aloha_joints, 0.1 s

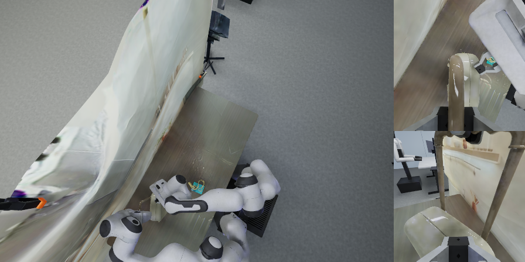R joints 59 25 -24 -100 87 149 -51, 582 259 324, 31 76 -57, 93 -37 0, 0. L joints 37 29 -37 -70 12 82 110, 628 337 419, -19 -9 -98, -87 -45 22, 14. Camera 444 -54 1485, 10 -20 -97, -89 -46 0
[0.654, 0.498, -0.646, -1.218, 0.204, 1.426, 1.926, 0.19, 1.024, 0.436, -0.410, -1.743, 1.514, 2.604, -0.897, 0.00]

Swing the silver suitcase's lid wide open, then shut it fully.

[0.602, 0.589, -0.626, -1.093, 0.233, 1.368, 1.923, 0.00, 1.024, 0.436, -0.410, -1.743, 1.514, 2.605, -0.897, 0.00]
